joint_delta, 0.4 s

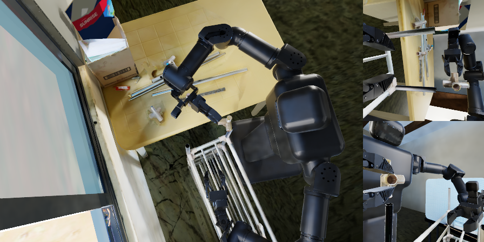R joints -99 -44 108 -86 -99 74 89, 311 -87 239, -63 77 4, -1 4 -100, 27. L joints -90 67 -131 -97 68 -38 -49, 365 133 98, -4 -98 -19, -100 4 0, 50. Camera 525 188 1382, -4 -25 -97, -98 17 0

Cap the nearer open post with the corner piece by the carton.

R487535540473478477494474 L500500500500500500500499
